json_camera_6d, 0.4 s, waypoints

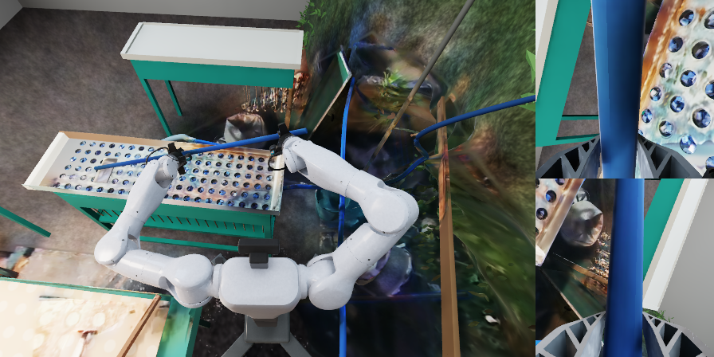R 55 -169 1109, -19 -42 89, -33 -82 -46, 22. L -385 -113 1294, 6 -36 93, 27 90 33, 22. Camera 1279, -2 -52 -86
{"right": {"position": [0.055, -0.169, 1.109], "rotation": [-0.926, 0.378, -0.022, -0.326, -0.824, -0.464], "gripper": 0.022}, "left": {"position": [-0.385, -0.113, 1.294], "rotation": [0.961, -0.234, -0.150, 0.271, 0.902, 0.335], "gripper": 0.022}}

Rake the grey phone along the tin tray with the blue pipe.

{"right": {"position": [0.070, -0.172, 1.107], "rotation": [-0.927, 0.375, -0.019, -0.324, -0.823, -0.466], "gripper": 0.000}, "left": {"position": [-0.367, -0.109, 1.295], "rotation": [0.958, -0.234, -0.164, 0.275, 0.907, 0.319], "gripper": 0.000}}
